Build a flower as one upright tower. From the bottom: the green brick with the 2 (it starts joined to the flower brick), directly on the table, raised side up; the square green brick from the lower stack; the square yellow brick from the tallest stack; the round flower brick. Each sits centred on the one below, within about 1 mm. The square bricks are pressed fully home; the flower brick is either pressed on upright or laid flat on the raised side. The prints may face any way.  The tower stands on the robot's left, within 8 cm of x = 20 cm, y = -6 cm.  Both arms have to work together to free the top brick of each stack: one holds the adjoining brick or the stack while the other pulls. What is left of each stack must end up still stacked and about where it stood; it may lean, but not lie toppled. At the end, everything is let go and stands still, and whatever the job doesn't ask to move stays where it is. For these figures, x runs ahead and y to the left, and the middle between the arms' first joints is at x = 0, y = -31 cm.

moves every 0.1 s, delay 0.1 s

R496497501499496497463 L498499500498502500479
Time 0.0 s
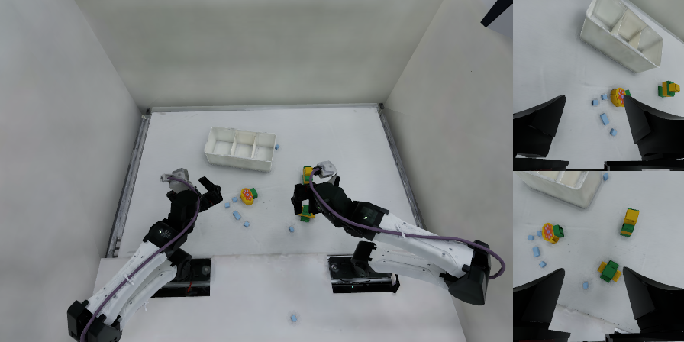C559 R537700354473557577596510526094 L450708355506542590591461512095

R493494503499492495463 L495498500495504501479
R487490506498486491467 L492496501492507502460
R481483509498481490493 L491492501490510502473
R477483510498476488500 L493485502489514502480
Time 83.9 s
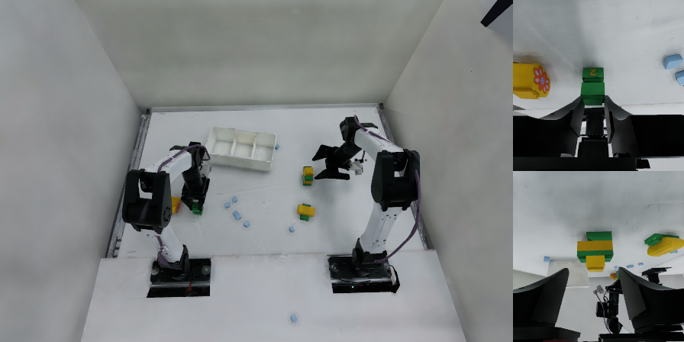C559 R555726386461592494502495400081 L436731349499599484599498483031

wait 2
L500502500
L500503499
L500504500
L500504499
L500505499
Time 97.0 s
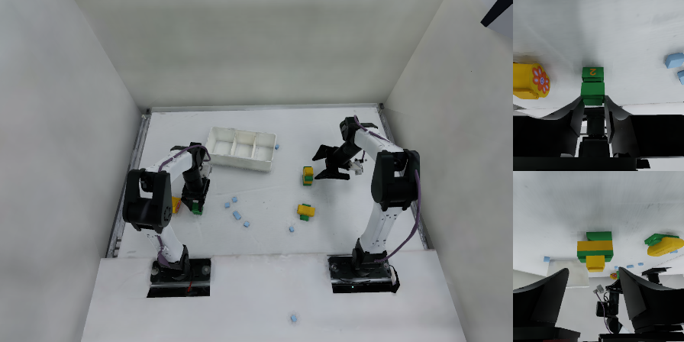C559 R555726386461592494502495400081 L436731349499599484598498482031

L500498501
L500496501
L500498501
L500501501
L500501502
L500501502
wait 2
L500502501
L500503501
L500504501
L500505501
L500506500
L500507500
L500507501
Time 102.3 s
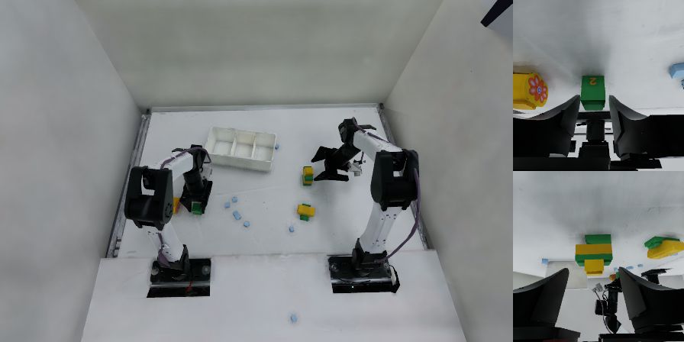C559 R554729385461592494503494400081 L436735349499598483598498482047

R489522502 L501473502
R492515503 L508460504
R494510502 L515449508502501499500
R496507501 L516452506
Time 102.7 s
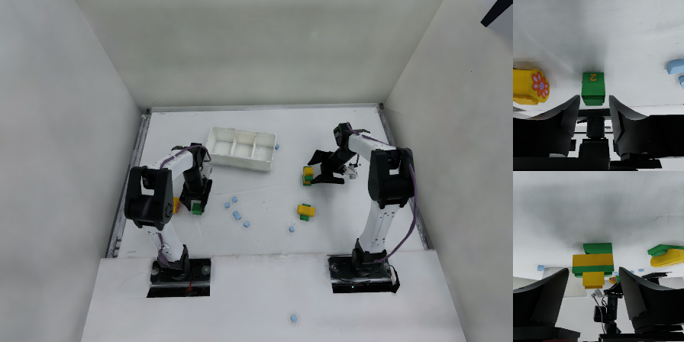C559 R552734385461592494503495400081 L436730351499599483598498482047

R496505499 L525455504502502499500
R497505498 L533460502501503498500
R498504498 L540460504501504498500
R499502499 L533467503501502497500
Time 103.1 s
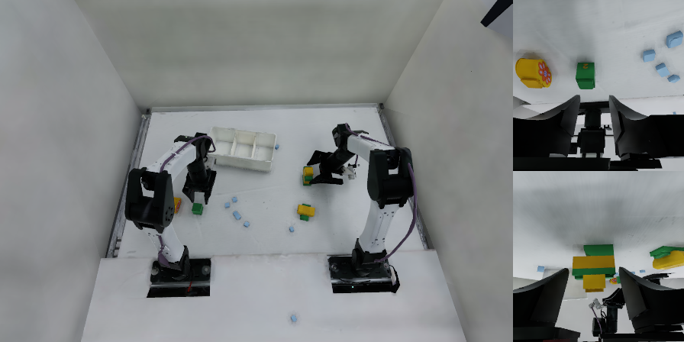C559 R551735385461592494503495400081 L442722354498599487598499479047

L535472502499502497500
L537476501498503496500
L545474505499505495500
L538478503500504495500
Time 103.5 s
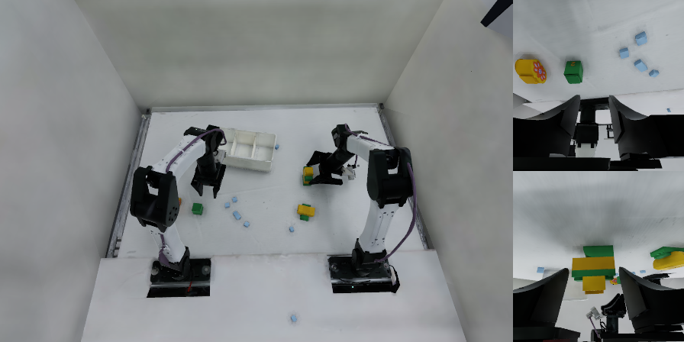C559 R551735385461592494503494400081 L451716357499599489597498475047

R500500500500499500460 L539478503501505494500
R500500500500499500460 L540480502501505494500
R500500500501499500460 L547478506502507493500
R500499501501499500460 L541481504501507494500
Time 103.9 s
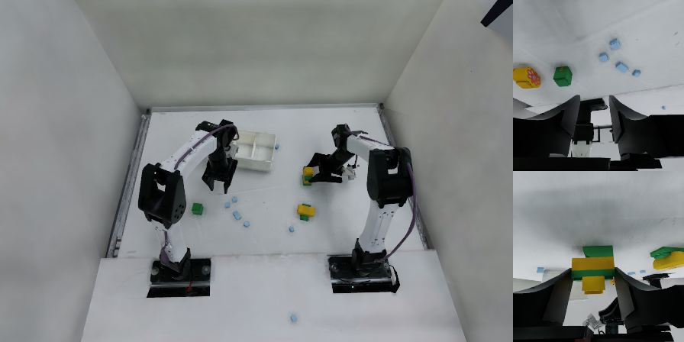C559 R551735385461592494503494400063 L463712361502600492595496468047

R500499501501499500460 L541482504501508493500
R500500500500499500460 L541483504502508493500
L548483507503510492500
L540484503503509492500
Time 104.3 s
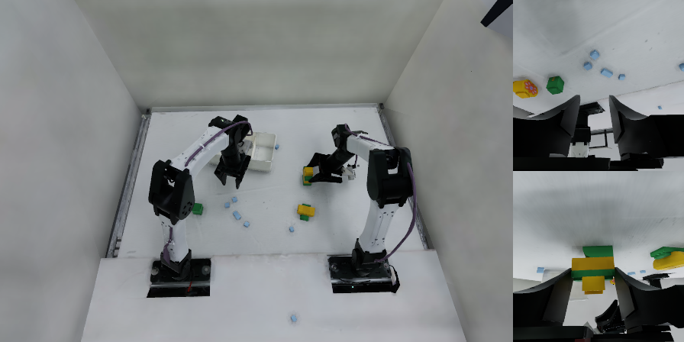C559 R551735385461592494503494400063 L472710365505600495592493461047

L542485503503511491500
L542486504504512491500
L547485509506514490500
L553487509507518488500
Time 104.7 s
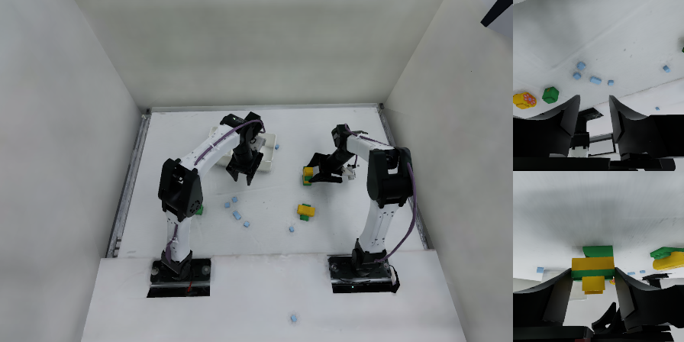C559 R551735385461592494503494400063 L482709368510599498588490453047

L556488509507520487500
L549488509507518487500
L550488511509519486500
L551489511509520486500
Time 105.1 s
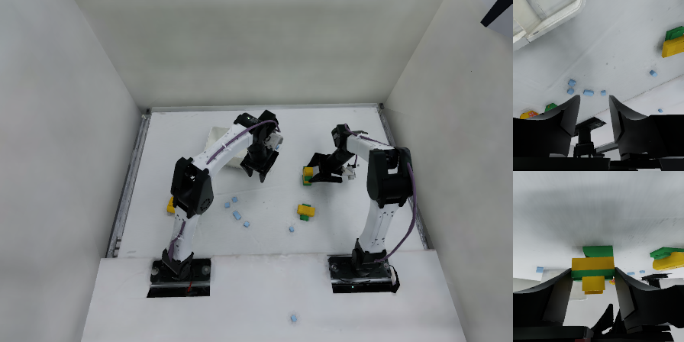C559 R551735385461592494504495400063 L495710372518598501578487439047

L545487509508517487500
L551488510510520485500
L552490509510522485500
L556490511512524483500
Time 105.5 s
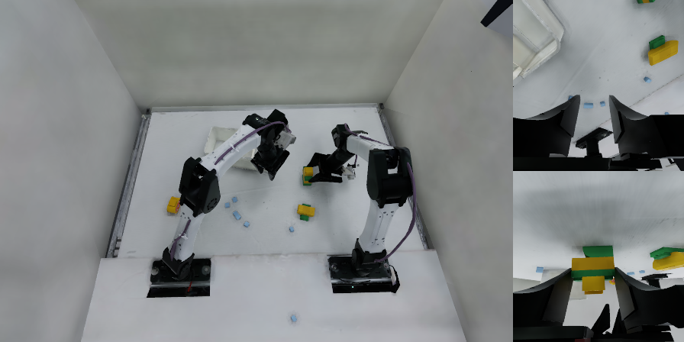C559 R551735385461592493504494400063 L505711376526596504567485427047

L561490513513526481500
L559492511513527481500
L559490512513527480500
L558490512514528480500
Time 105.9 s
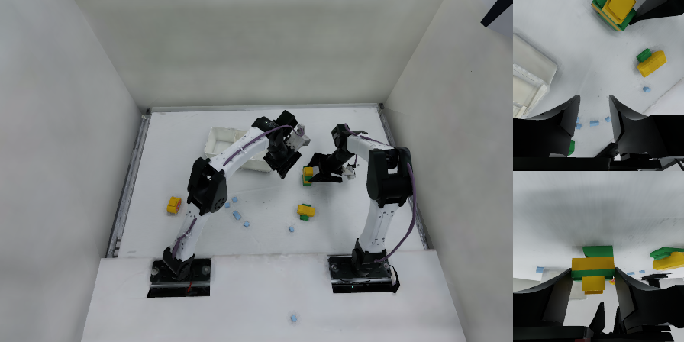C559 R551735385461592493504494400063 L516714380536593506551486415047

L558490511514528480500
L557491509514528479500
L555490507514527480500
L546487504511523482500
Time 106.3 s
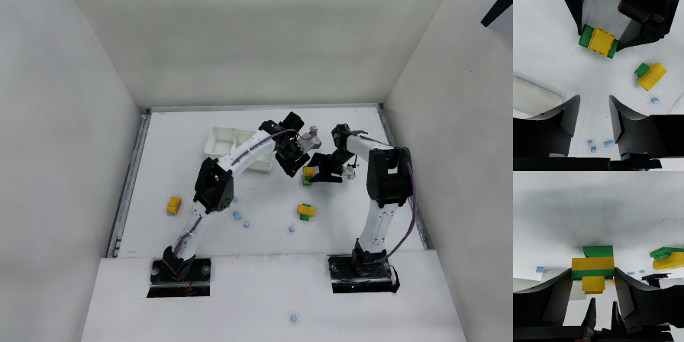C559 R551735385461592493504494400063 L528719385549587505528489405047

L542486503511521483500
L539484502510519484500
L537484502509517485500
L534485500508516486500
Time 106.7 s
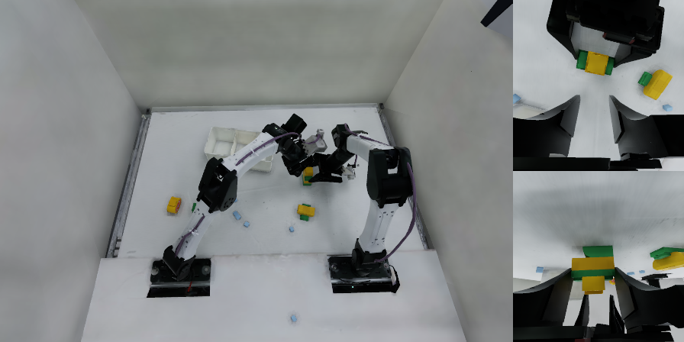C559 R551735385461592493504494400063 L534722388557582503514494401047

L531484498506513488500
L529483497506512488500
L529482496506512488500
L529483497506512488500
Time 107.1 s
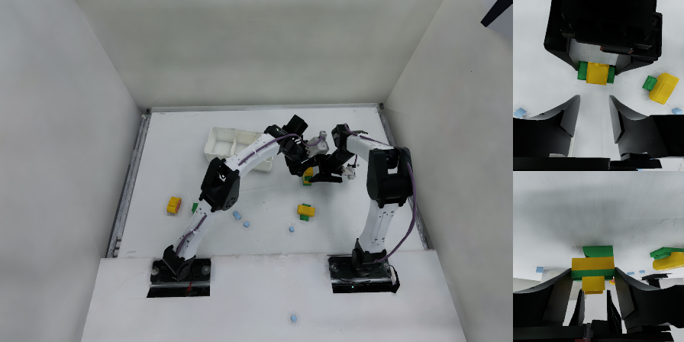C559 R551735385461592493504494400063 L537723389559580501507496400047

L528485496506513488500
L526486495505511490500
L524483495504509490500
L522480494503508491500
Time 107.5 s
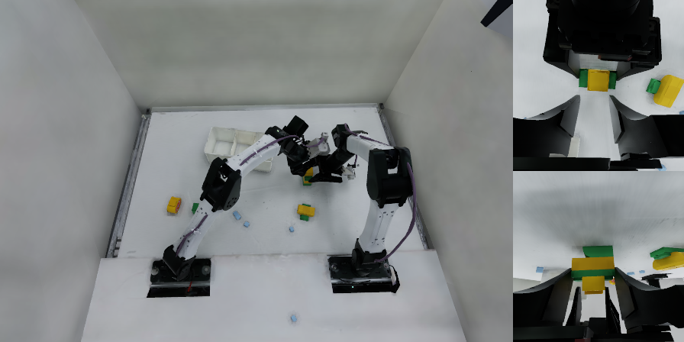C559 R551735385461592493504494400063 L539725390562578500502499400047

L521479494503507491500
L520479494503507492500
L519480493502506492500
L517481494502505493500
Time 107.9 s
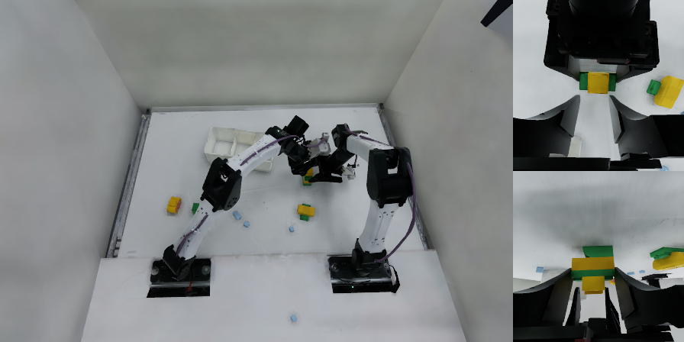C559 R551735385461592493504494400063 L541724391564577500499500400047

L512488495501504495500
L505494498501502498500
L500497501
L498500502
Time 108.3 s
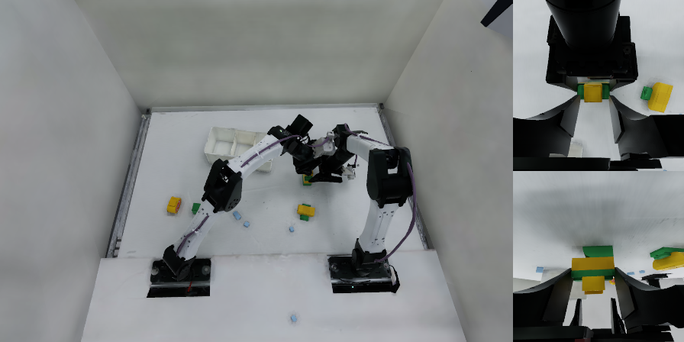C559 R551735385461592493504494400063 L545720389568573497495502400047

L498501502
L498501502
L498501502
L498501502
L498501501
L498501501
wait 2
L502509502
L505517503500499500500
L504522503
L502528502
L499526500498499502500
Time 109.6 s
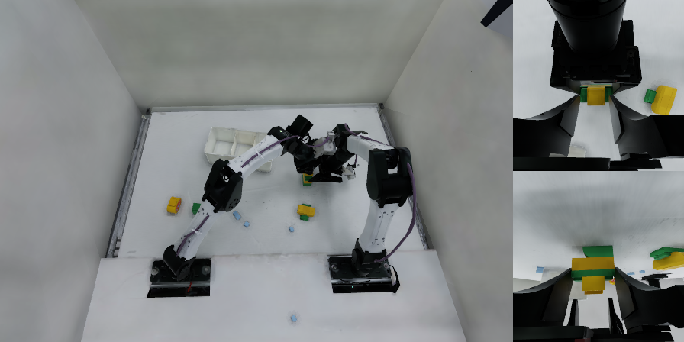C559 R551735385461592493504494400063 L547722390569572499494503400047

L499519500498499502500
L500512500
L499510500
L499510499
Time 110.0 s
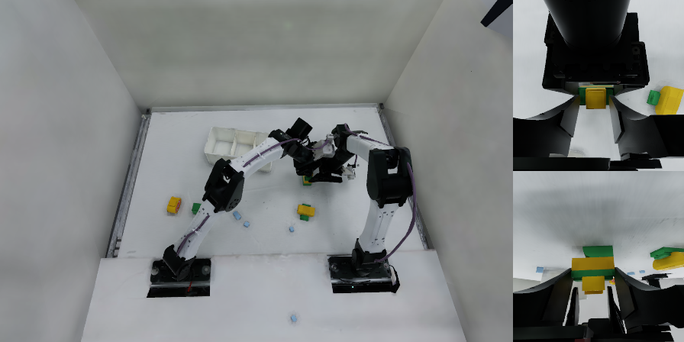C559 R551735385461592493504494400063 L547724390569572498494503400047

L498510499
L498510499498499502460
L498509499498499502460
L498507499498499502462
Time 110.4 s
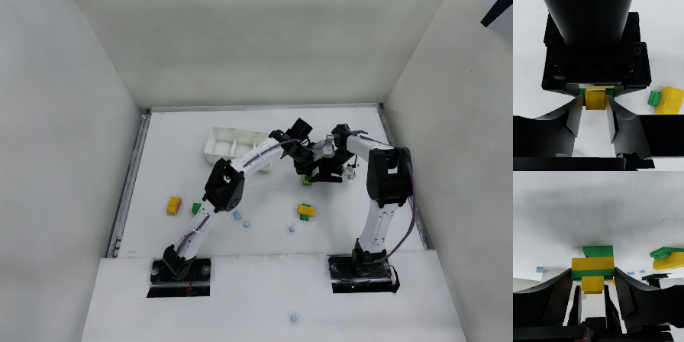C559 R551735386461592494503495400063 L547725390569572498494502400031

L498507500499499502470
L498506500499499502470
L498506500499499502470
L498506500
L498506500
L498501500
L498496500
L498492500
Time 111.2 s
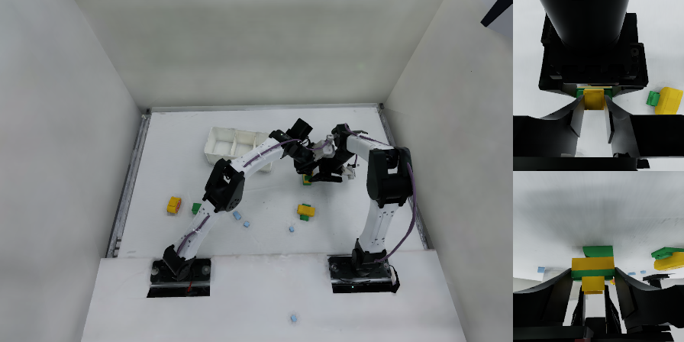C559 R551735386461592494503495400063 L547725390569572498495502400031

L498488500
L498485500
L498481500
L498478500
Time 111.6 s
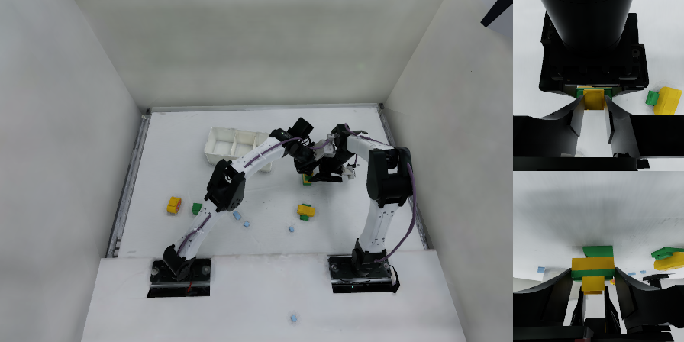C559 R551735386461592494503495400063 L547725390568573497495500400031

L498475500
L498475499
L499476498
L499476498502500498490
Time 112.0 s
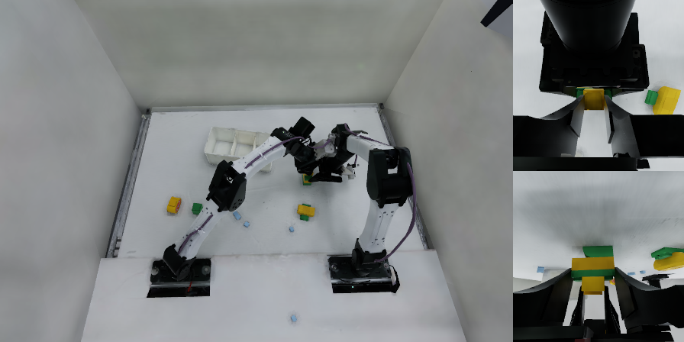C559 R551735386461592494504495400063 L547725390566575497495500400031

L499476498502500497490
L499476499502500497490
L499476499502500497490
L499477498502500497490
L499477498502500497490
L500478498502500498490
L501479499502501497490
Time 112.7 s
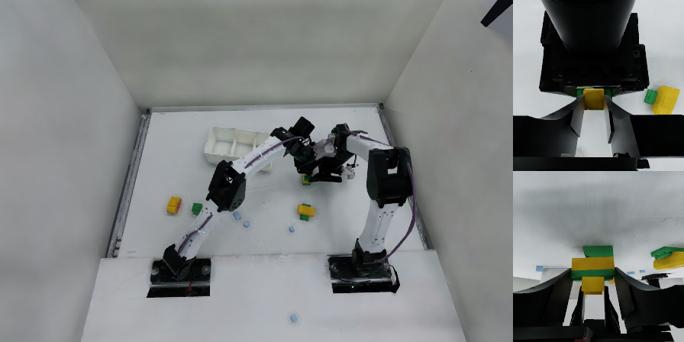C559 R550735386460591494504495400063 L546724389566575497496499400031

R504501500 L502480500502501497490
R505502501 L502482501502501497490
R504501501 L503487501502501497490
L505498502
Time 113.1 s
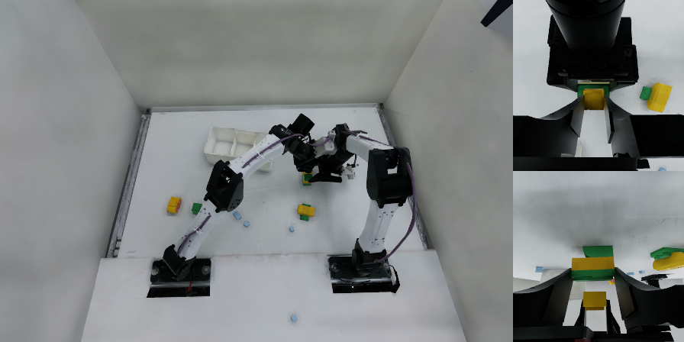C559 R551735385461592494504495400063 L546717389567574499496502400031

L504509501
L504512501
L504512501
L504512501
L503512501
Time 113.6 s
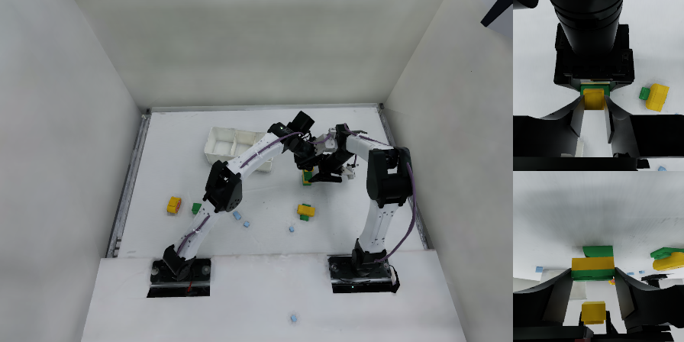C559 R551735385461592494504495400063 L546716389568573500496503400031

L503512501
L501512500
L501509499
L500503499
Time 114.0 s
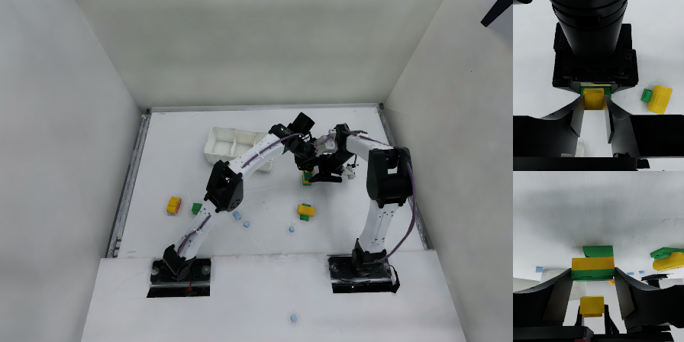C559 R551735385461592494504495400063 L547718390568573499496502400031

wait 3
L496499499500499500490
L492498497500497500490
R499500500500501500519 L485497495500494500490
R499500500501500500519 L479491492500492500490
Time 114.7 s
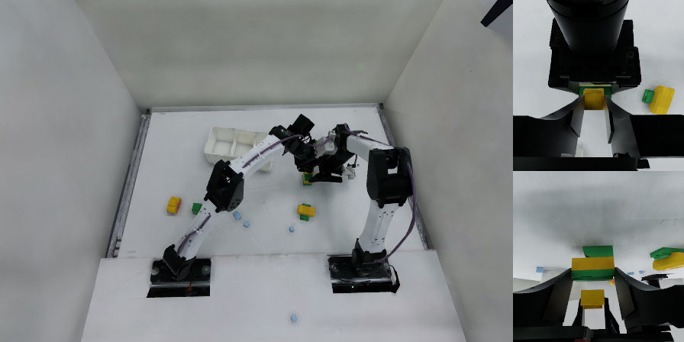C559 R551735385461592494504495400063 L545724388567574497496499400031

R500500500501501500518 L474476494503488498490
L470476496503485499490
R502488500 L465477499504482498490
R506476501 L462476502505481498490
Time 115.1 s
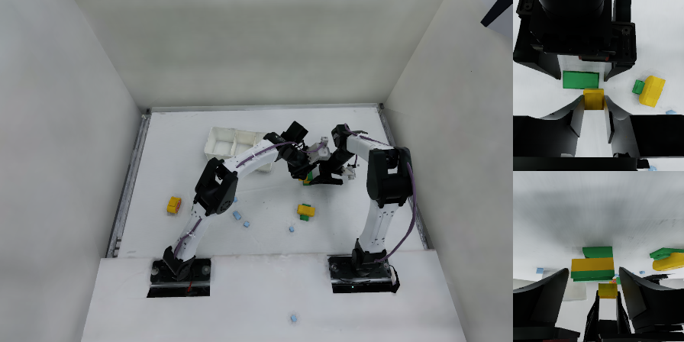C559 R551736385461592493503494400081 L539723383566575499502497400031

R509465501 L456479502506479498490
R510455502 L452480502506477498490
R508460503503499500500 L464482505506481498490
R505464500503498500500 L464483505505481499490
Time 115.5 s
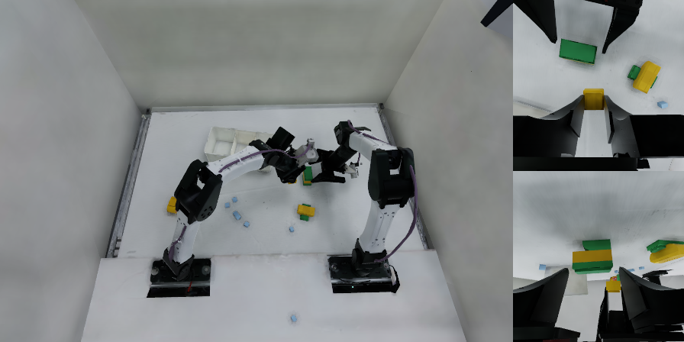C559 R553730386461592493502493400081 L527720378565575509517498401031

R501470498502497500500 L463485505505480499490
R501475497 L460492500504481500490
R500472499503498501500 L453492498503479500490
R500471500503498501500 L453488499505478499490
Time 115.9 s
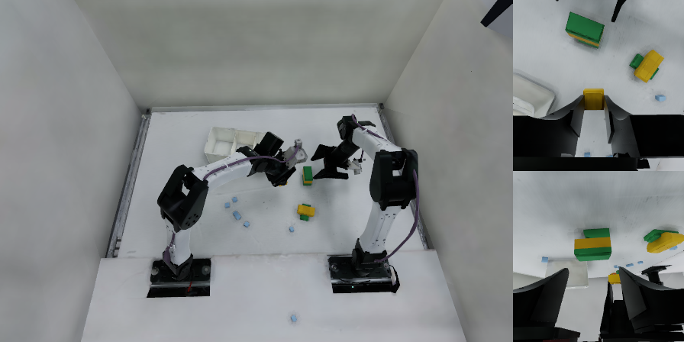C559 R554725385462592492502492400081 L518719375563575518529499404031

R500470500504498501500 L451490498504478500490
R500473501504498501500 L449491497504477500490
R500479499504498501500 L448492497504477500490
R500483499504498501500 L446496496504476500490
